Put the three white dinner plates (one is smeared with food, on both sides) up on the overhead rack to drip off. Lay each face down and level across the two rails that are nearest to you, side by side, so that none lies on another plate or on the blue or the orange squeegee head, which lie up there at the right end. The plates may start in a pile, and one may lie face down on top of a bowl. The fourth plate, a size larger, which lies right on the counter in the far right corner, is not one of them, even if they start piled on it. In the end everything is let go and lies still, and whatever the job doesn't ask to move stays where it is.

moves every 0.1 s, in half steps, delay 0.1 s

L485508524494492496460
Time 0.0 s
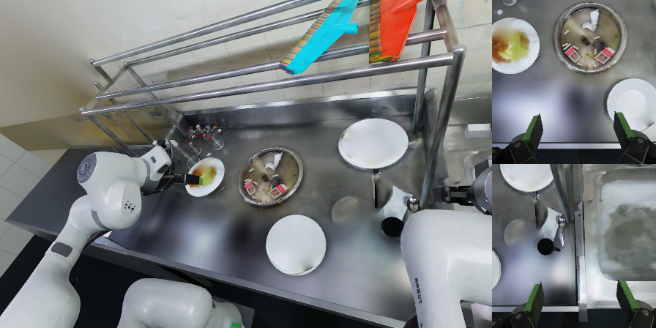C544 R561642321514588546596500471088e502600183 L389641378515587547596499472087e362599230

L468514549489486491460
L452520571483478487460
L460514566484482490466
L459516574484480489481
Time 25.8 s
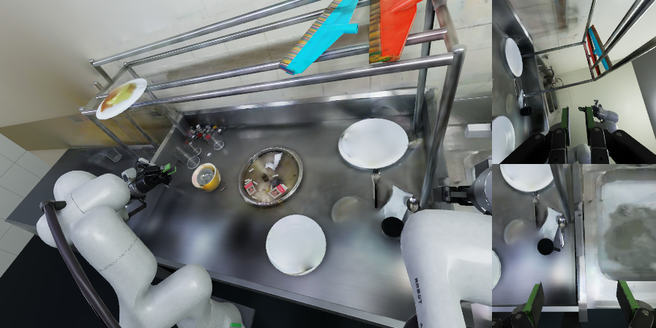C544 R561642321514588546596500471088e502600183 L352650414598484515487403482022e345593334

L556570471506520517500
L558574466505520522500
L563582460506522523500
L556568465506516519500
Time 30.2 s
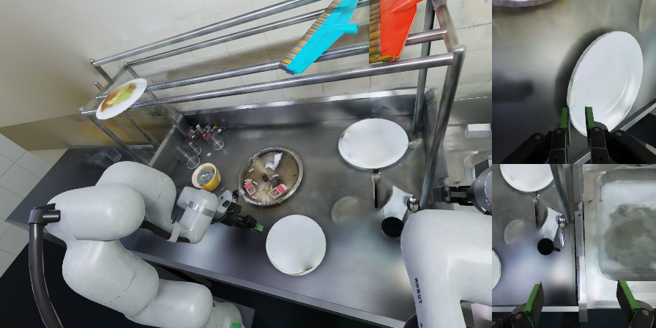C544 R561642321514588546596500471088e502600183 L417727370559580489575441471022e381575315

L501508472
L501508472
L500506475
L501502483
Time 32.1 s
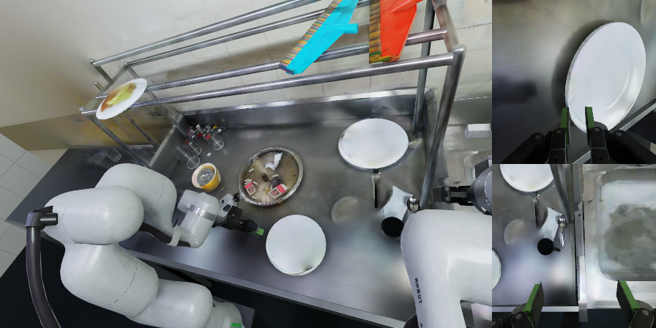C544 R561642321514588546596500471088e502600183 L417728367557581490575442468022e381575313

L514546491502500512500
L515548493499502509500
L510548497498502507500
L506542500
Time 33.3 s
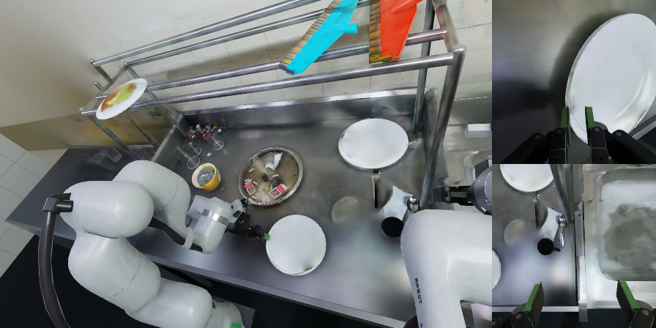C544 R561642321514588546596500471088e502600183 L421736364552585492580448469022e385577318

L506524511
L506524511
L506522511
L504522507
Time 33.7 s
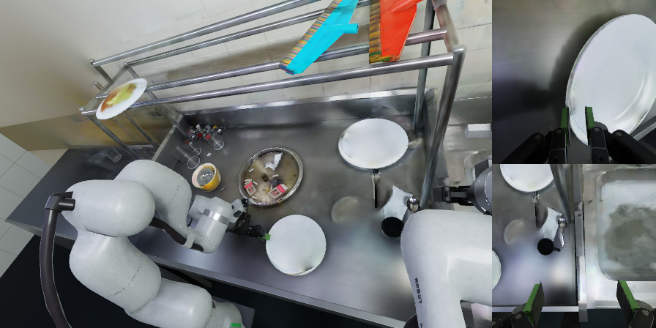C544 R561642321514588546596500471088e502600183 L422737364552585492580448469022e386578319

L503520503
L501514502
L500506500
hold
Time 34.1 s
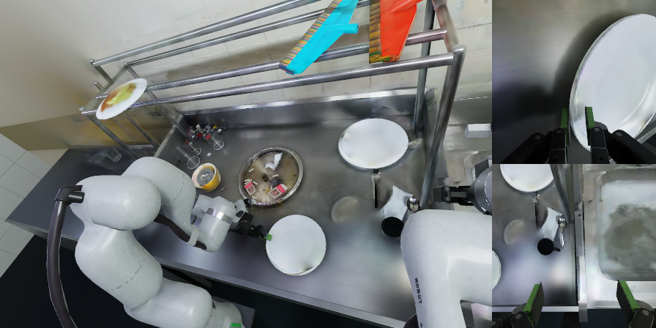C544 R561642321514588546596500471088e502600183 L422740365551585491580449469022e387579323

L498492501
L497490499
L497490499
L497490499
L497490499
L497490499
L497490499
L499492498
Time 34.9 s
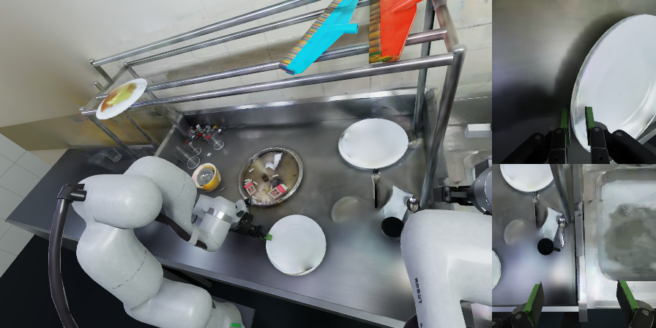C544 R561642321514588546596500471088e502600183 L422740365551585491580449469022e387580324

L499494496
L498496494
L498498494
L499500496
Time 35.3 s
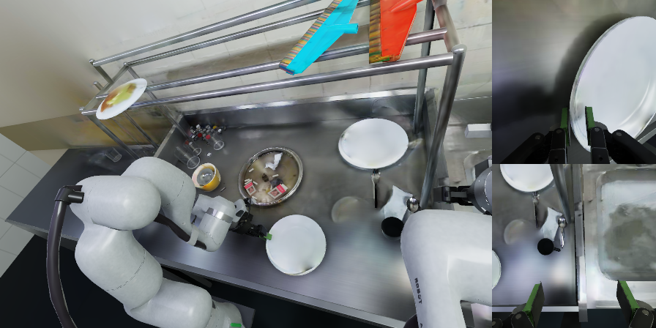C544 R561642321514588546596500471088e502600183 L422739366551585491580449468022e387579323

hold
hold
hold
hold
L500500500499500498478
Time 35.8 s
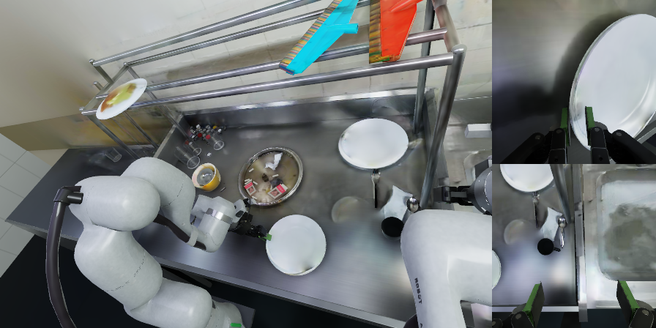C544 R561642321514588546596500471088e502600183 L422739365551585491580449468022e387579323

L502500499499500498478
L502500499499500498478
L502500499499500498493
L500488500499500498493
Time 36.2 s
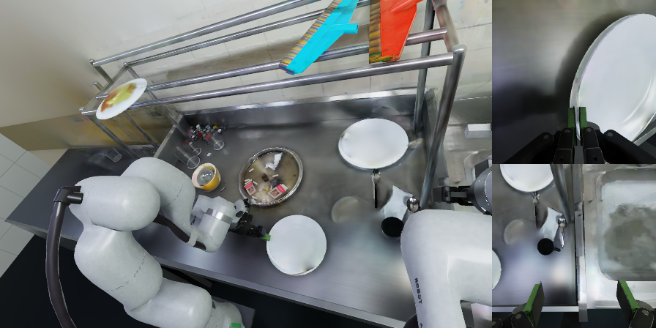C544 R561642321514588546596500471088e502600183 L422739365551585491580449468007e387579322

L500474500499500498493
L496462499
L492450501
L480450502
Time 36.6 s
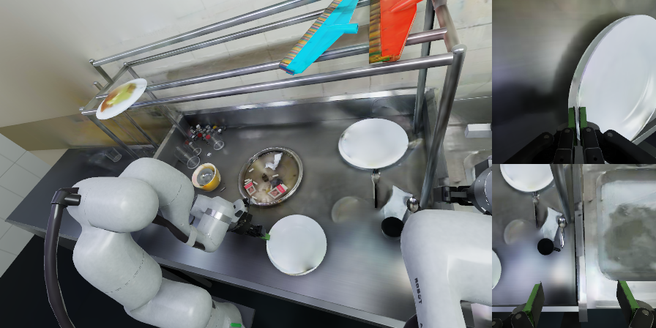C544 R561642321514588546596500471088e502600183 L422738365552585491580449468007e387578321

L472454503
L459466505
L456476506
L464484506
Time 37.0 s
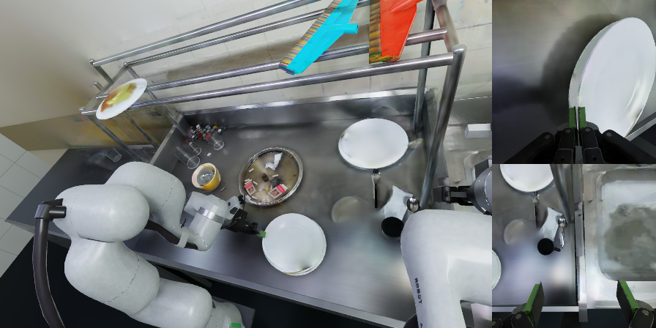C544 R561642321514588546596500471088e502600183 L418732366552585492580449468005e384576315

L468488506
L473490507
L475490506
L479490507
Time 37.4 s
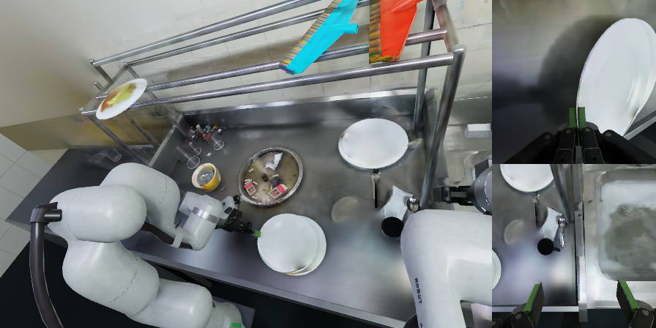C544 R561642321514588546596500471088e502600183 L414732367552585492580448469004e382575315

L480490509
L478490511
L477490512
L475492513
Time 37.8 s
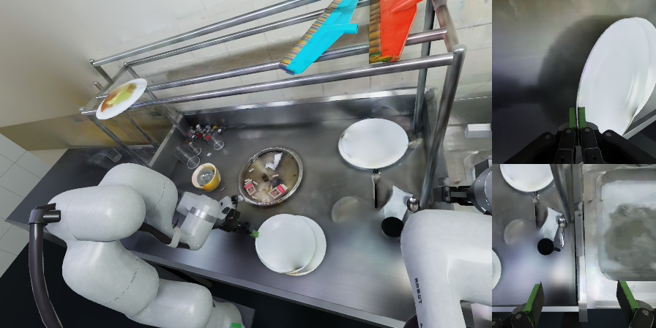C544 R561642321514588546596500471088e502600183 L412732367552585492580448469004e381575315

L481492513
L487492511
L491492511
L493492511
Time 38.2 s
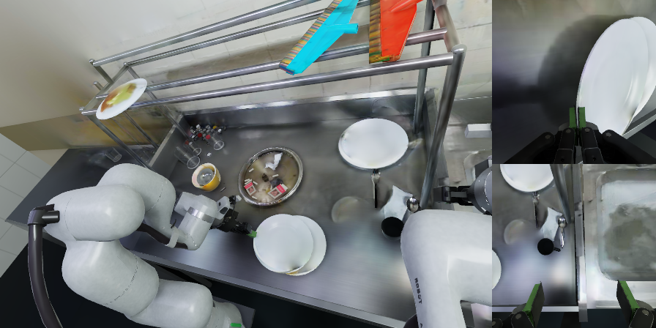C544 R561642321514588546596500471088e502600183 L410732367552585492580448470004e381575315

L493492511
L493492511
L493492511
L496494508
L499496504
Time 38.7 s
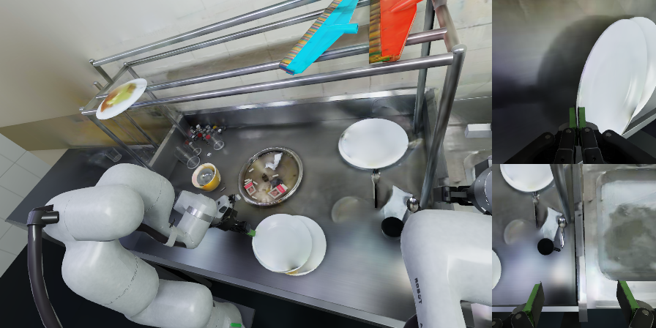C544 R561642321514588546596500471088e502600183 L409731368552585491579448468004e380575314

hold
hold
hold
L502504499499500496525
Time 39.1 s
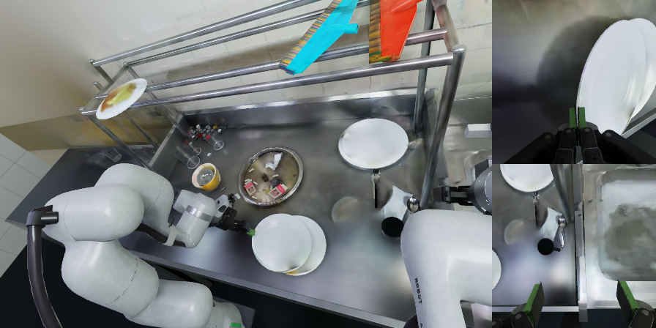C544 R561642321514588546596500471088e502600183 L409731369552585491579448468004e380575314

L502508499497502490525
L504516499493502479525
L502526499490504470514
L503538497486506465500
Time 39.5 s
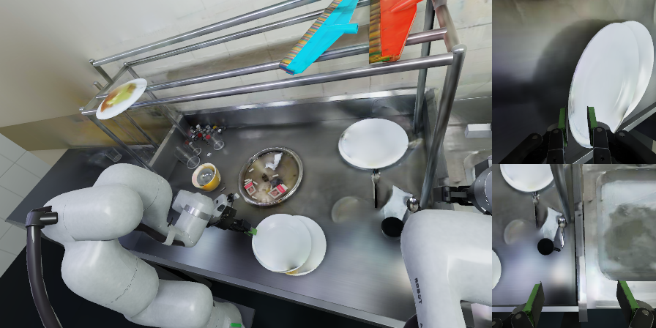C544 R561642321514588546596500471088e502600183 L410729369557581489576443470028e379576315

L504552499486508465500
L504556499487506475500
L508558499489508480500
L514554498491508484500
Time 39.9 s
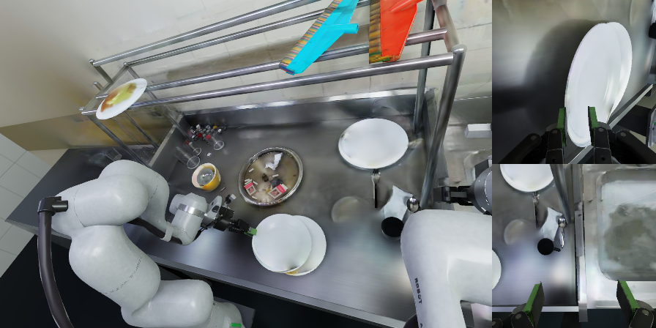C544 R561642321514588546596500471088e502600183 L410729368569571485566430473029e377578322

L517548494492508482500
L516544492492506484500
L515542493494506483500
L510540492496504489500
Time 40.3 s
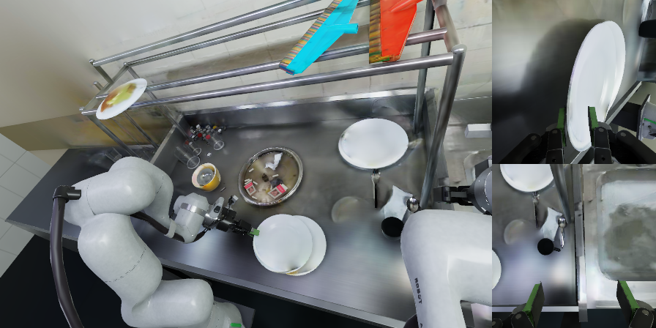C544 R561642321514588546596500471088e502600183 L413732368574564480559423475029e376582330

L507538496498504492500
L504534494
L504532494
L503530495
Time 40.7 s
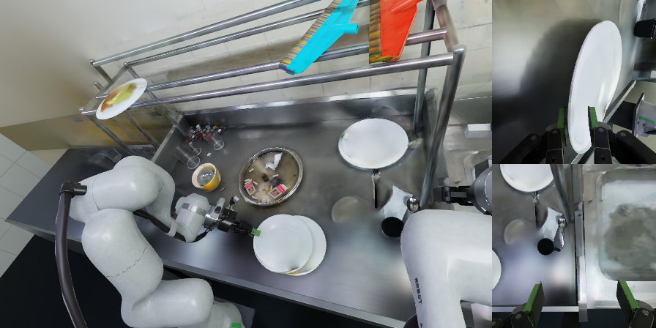C544 R561642321514588546596500471088e502600183 L414733368577560478556420477029e375585334

L503530495
L503530495
L503524497
L503518501
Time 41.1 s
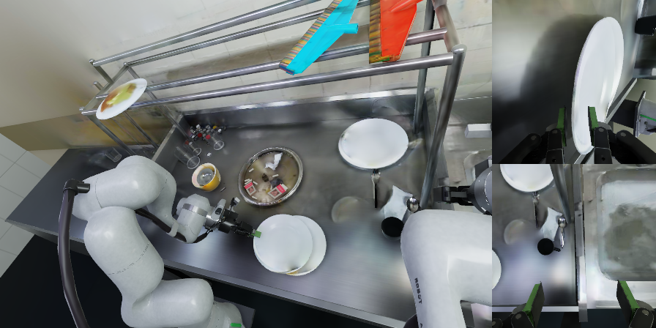C544 R561642321514588546596500471088e502600183 L413735367577560476555420476029e375586336

L504508505
L504500507
L504494505
L503494501
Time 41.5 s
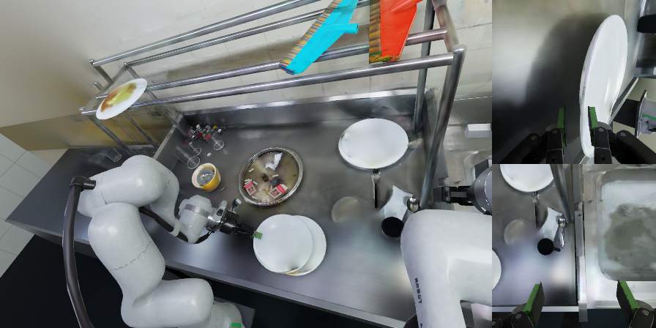C544 R561642321514588546596500471088e502600183 L414737367577559476554420476029e375588339

L500494500
L499494498
L497494499
L499494498
L499494498
L499494498
L499494496
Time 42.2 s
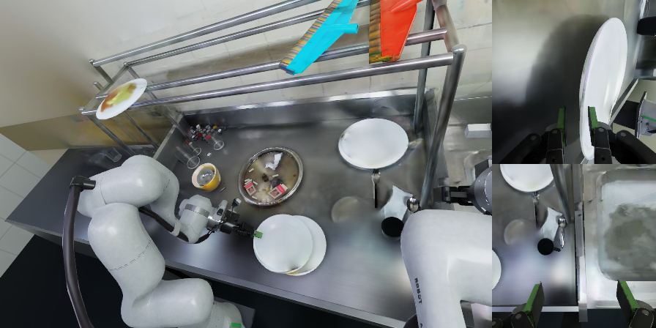C544 R561642321514588546596500471088e502600183 L414737367577559477555420476029e375588339

L499496496
L500496494
L501498496
hold
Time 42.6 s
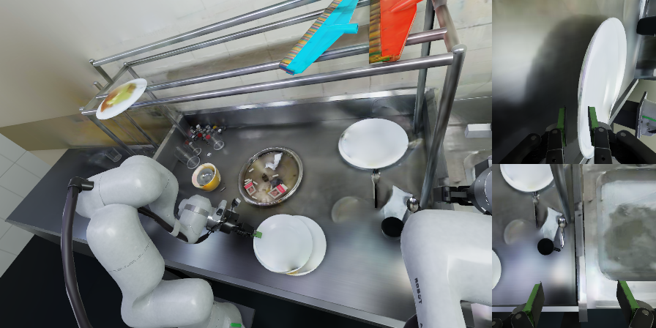C544 R561642321514588546596500471088e502600183 L414737367577560477555420476029e375587338

hold
hold
hold
L501502502500500500471
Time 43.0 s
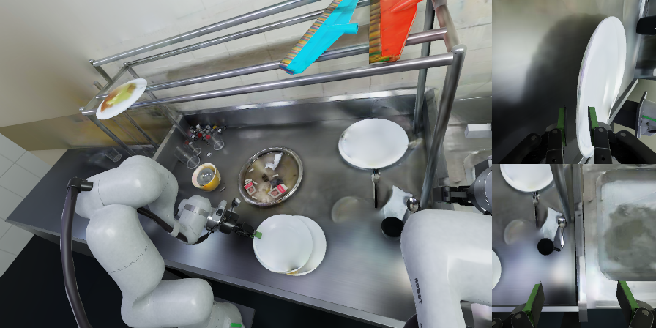C544 R561642321514588546596500471088e502600183 L414736367577560477555420476029e375587337

L501502502500500500471
L501500502500500500472
L501500502500500500486
L496490501500500500491
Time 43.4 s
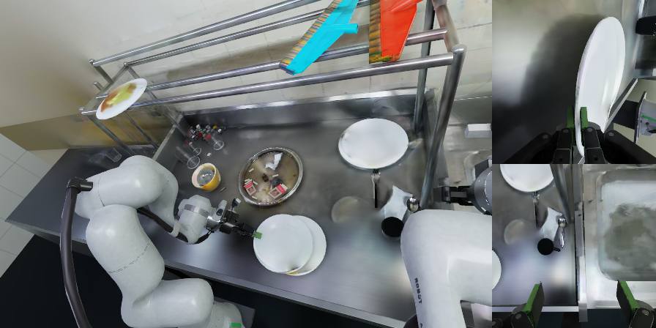C544 R561642321514588546596500471088e502600183 L414736367577559477555420476009e375587337

L496478501500500500491
L496458501499500498491
L496442501
L496420501
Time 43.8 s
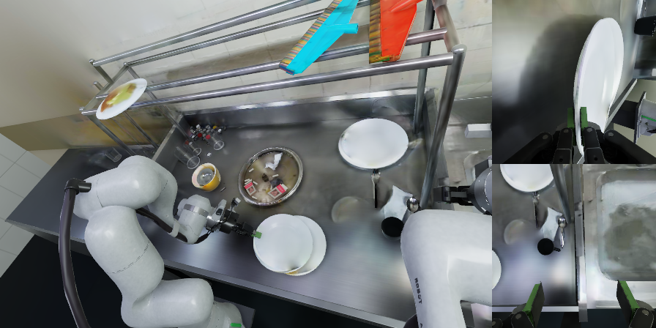C544 R561642321514588546596500471088e502600183 L415734367577559478554420475008e375585335

L493406498497500497493
L490386495495502497493
L489370491494502496494
L493392485494502494494
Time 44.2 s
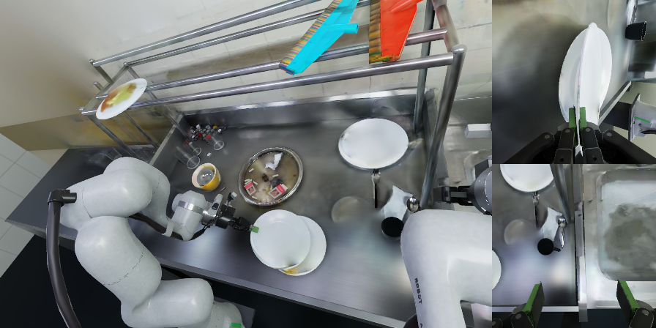C544 R561642321514588546596500471088e502600183 L415725369578560479555420475006e375581327

L496422480494504494494
L496452476494504496494
L496472476492506496494
L496480480492506496494
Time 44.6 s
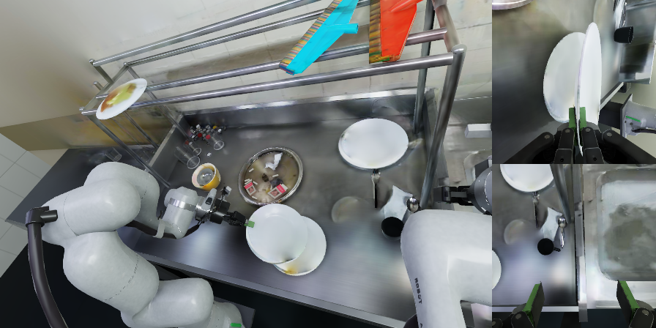C544 R561642321514588546596500471088e502600183 L414715369578559481554420475006e375576317

L495480485492506496494
L497480490494504496494
L499482496
L499486503
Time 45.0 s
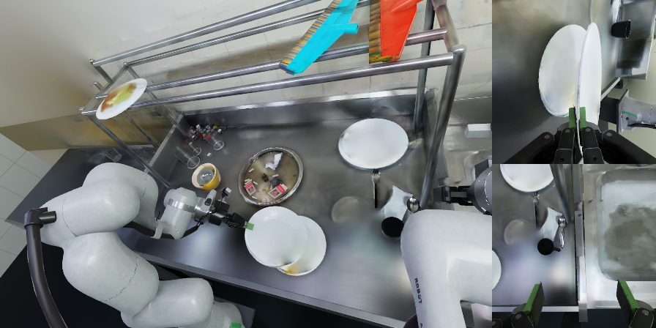C544 R561642321514588546596500471088e502600183 L414714367578558477553419476006e375576317

L500492506
L500498506
L501502504
hold
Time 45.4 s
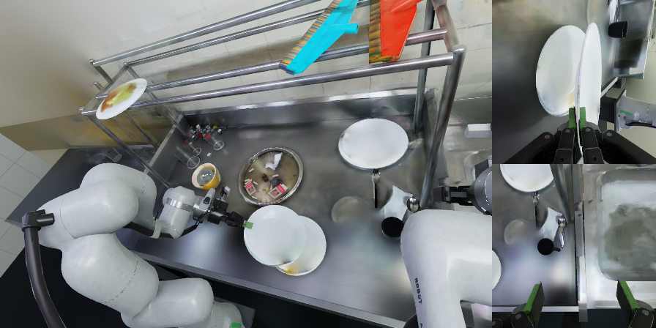C544 R561642321514588546596500471088e502600183 L414712367579557477552418476006e374576316

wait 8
L496478501489494512494
L491452505480488521494
L488432508473482532494
L489416510474478536494
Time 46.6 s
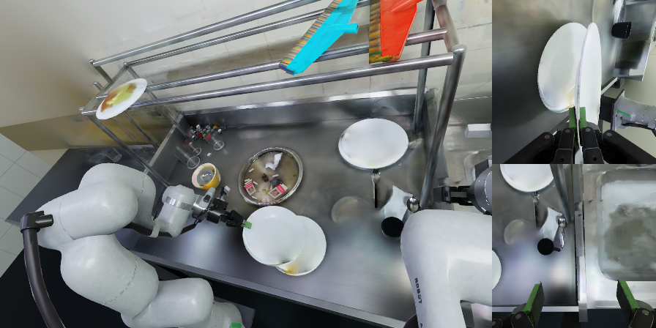C544 R561642321514588546596500471088e502600183 L412711367576559475557420484006e374575314

L490410508475476538494
L490412501476474537494
L489416499476472537494
L487420498476470537494
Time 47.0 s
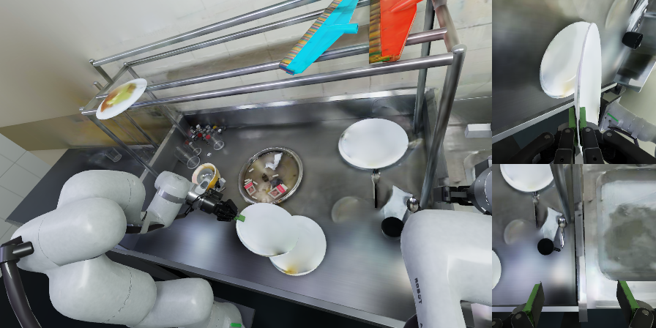C544 R561642321514588546596500471088e502600183 L410700369567569473572431504006e375572301

L487422498478470537494
L483420499478468537494
L482418502480466536494
L478414505482464535494
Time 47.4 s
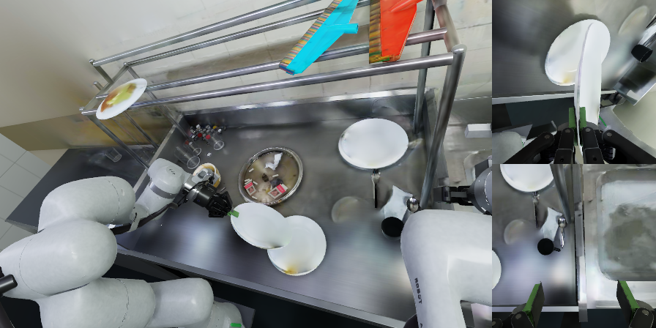C544 R561642321514588546596500471088e502600183 L407690369557577472582449525006e376571289

L474412504484462535494
L474408504484462535494
L472406503485460532494
L473402502485460532494
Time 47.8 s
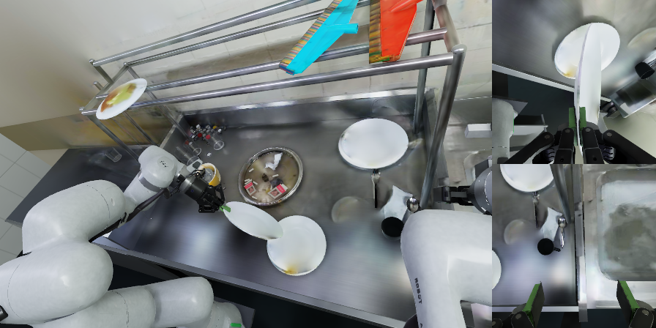C544 R561642321514588546596500471088e502600183 L403679368548583472583468546006e378572279

L472400503487458530494
L472398503487458530494
L470394504488458527494
L468390504487456525494
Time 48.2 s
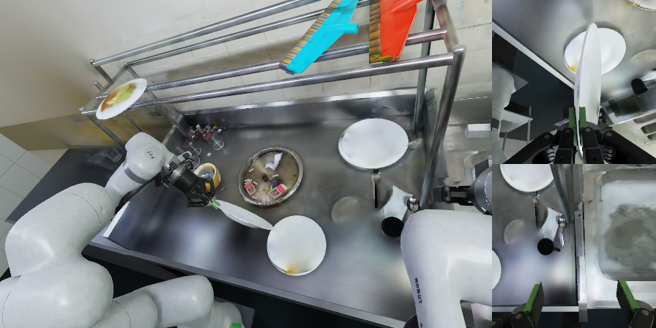C544 R561642321514588546596500471088e502600183 L399666367540587472574487566006e380573272

L467386502487456523494
L465384503486456521494
L465382503485456520494
L465380503485454518494
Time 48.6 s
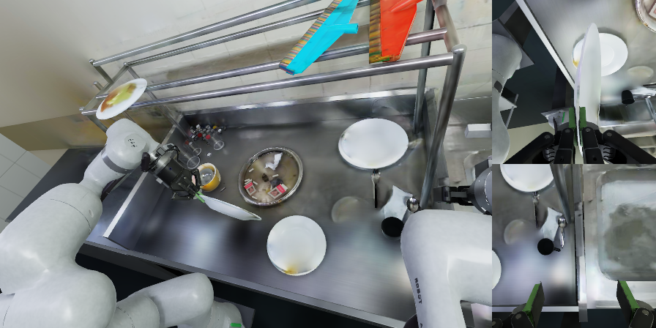C544 R561642321514588546596500471088e502600183 L394651366536589472557503582006e382574268

L466378505482454516494
L464376506481454513494
L462376506478456509494
L461378511477458506494
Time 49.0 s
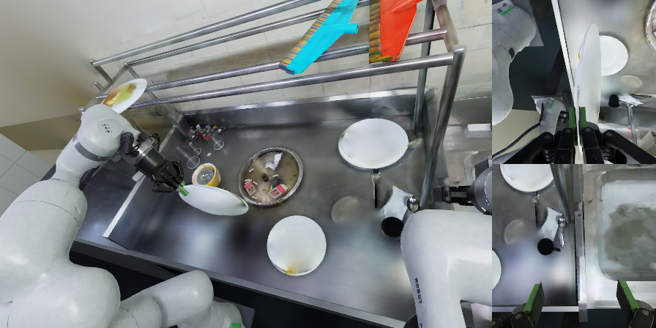C544 R561642321514588546596500471088e502600183 L389636364536588470537515592006e383574268

L459382516473458502494
L459386524470458497494
L462390531468460494494
L466392537467460490494
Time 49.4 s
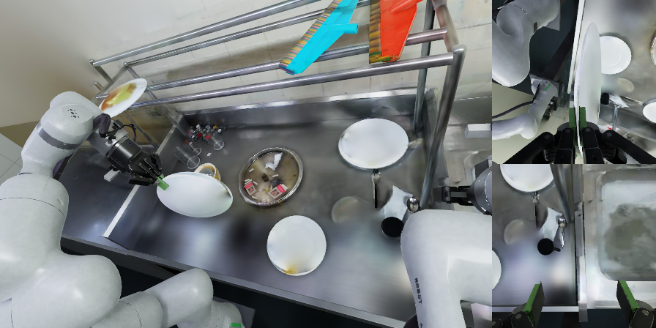C544 R561642321514588546596500471088e502600183 L382617360540585467511532594006e383573272

L473394540467462483494
L476396544468462479494
L477400545467462477494
L476404548469462476494
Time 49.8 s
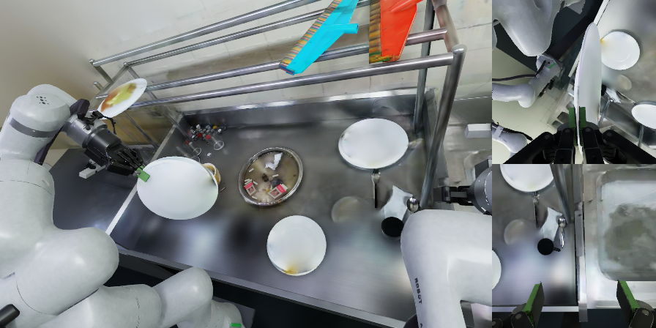C544 R561642321514588546596500471088e502600183 L377603360551577461493549587006e379572283

L476410550468464475494
L476416550470464474494
L477422552472466471494
L478426554471464470494
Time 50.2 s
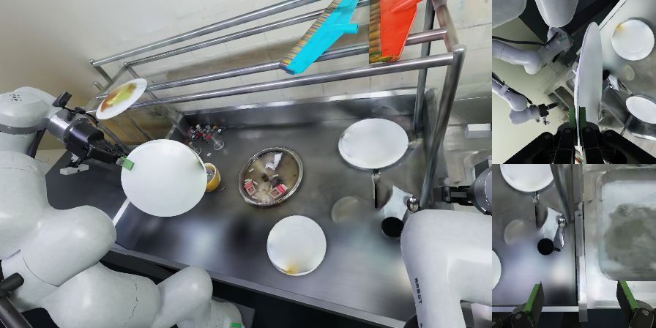C544 R561642321514588546596500471088e502600183 L373591362566564460481565574006e373571292

L478432556473464469494
L478438556475464468494
L479444557476464466494
L481448557478464465494
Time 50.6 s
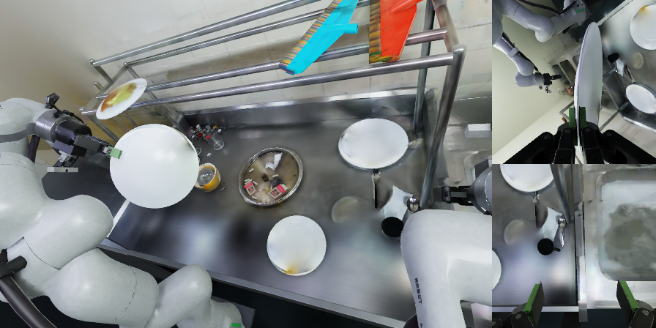C544 R561642321514588546596500471088e502600183 L370581366580549465478578558006e368572298

L482452561480462464494
L485456562479462463494
L488462565482460459494
L490468571484456459494
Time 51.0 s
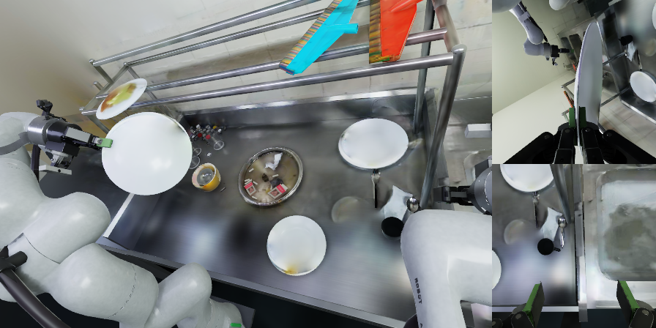C544 R561642321514588546596500471088e502600183 L367575371591533475480588543006e366573300

L492474578486452458494
L496474579486450458494
L501476580488450456494
L504476577490448457494
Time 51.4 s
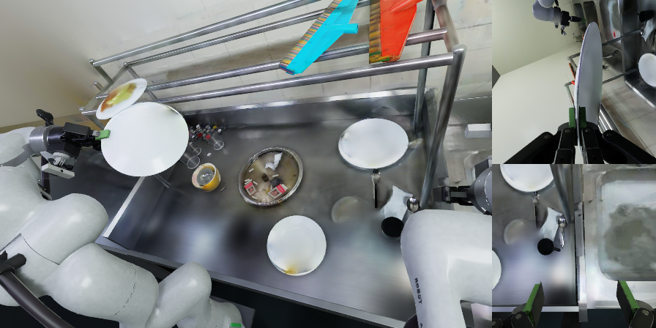C544 R561642321514588546596500471088e502600183 L364572379598517491487594531006e365573298

L505478578492446456494
L505480580492446456494
L505486585494444456494
L507490590494444456494
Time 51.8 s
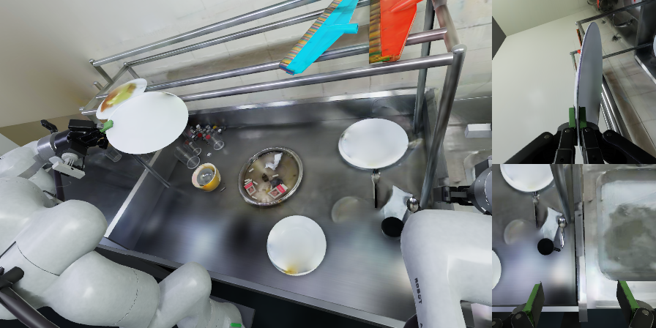C544 R561642321514588546596500471088e502600183 L363571389599501512497597523006e369572292

L509498598494446456494
L510500596495448458494
L509500579497458465494
L507498567497464472494
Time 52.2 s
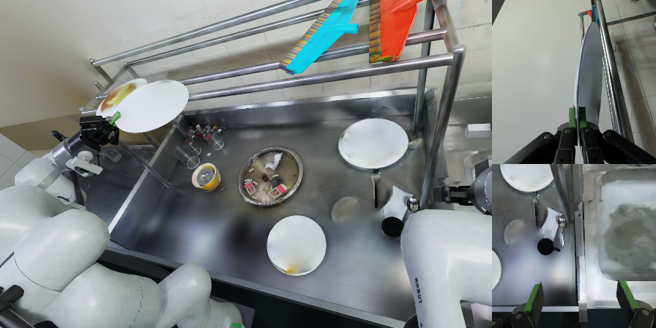C544 R561642321514588546596500471088e502600183 L364573401593486534508598520006e374571287

L504496558498470475494
L501492554499474479494
L500492551500476481494
L499490547501478483494
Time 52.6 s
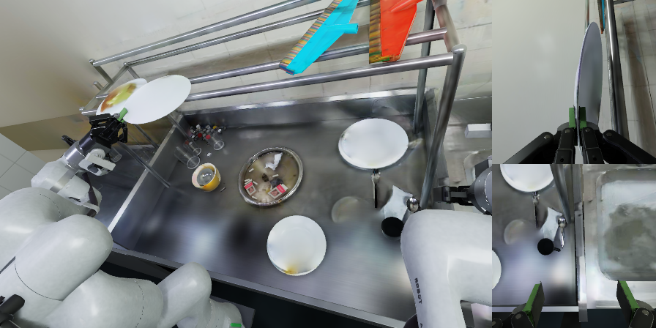C544 R561642321514588546596500471088e502600183 L366575408588480543513597520006e376571284

L497490543501480485494
L498488539501480485494
L497488537501480485494
L497488537502480487494
